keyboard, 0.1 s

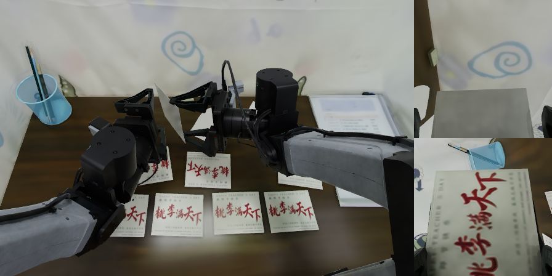R -23 426 284, -95 22 21, 17 95 -27, 89. L -83 444 305, 20 23 95, -15 -95 26, 98. Camera 580, 5 87 49, 100 -6 0

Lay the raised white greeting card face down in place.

R> r1 x3 L> d2 f1 w1
